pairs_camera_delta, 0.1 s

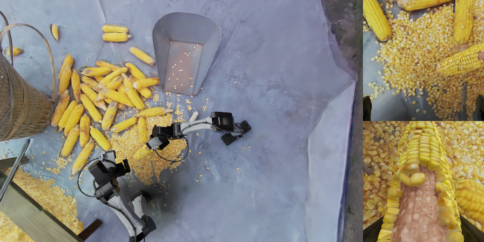R -167 140 1240, -61 45 65, -59 -80 0, 61. L -329 216 1041, -9 -25 96, 97 -26 2, 98. Camera 1320, 0 -22 -98

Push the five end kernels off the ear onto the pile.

R: position x=-6 y=-5 z=-30 rotation rx=+4.9 ry=-5.3 rz=+4.2 grip=-41 | L: position x=-24 y=-2 z=-15 rotation rx=-1.6 ry=-1.3 rz=-3.6 grip=+1
